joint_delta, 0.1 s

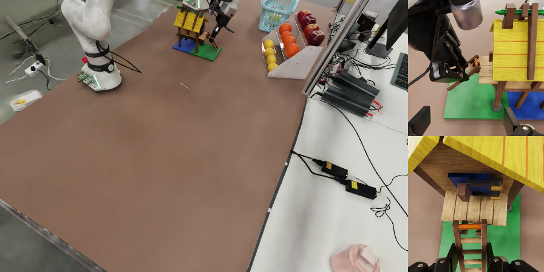R joints -104 -52 145 -71 36 94 -151, 345 27 103, -34 -14 -93, -18 98 -9, 35. L joints 10 -12 -53 -155 -102 140 132, 313 153 176, 6 -76 -65, -100 -7 0, 89. Camera 861 -1141 862, -23 53 -82, 88 47 6

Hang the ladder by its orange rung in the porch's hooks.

R507514494470512520498489 L500500500500500500500501
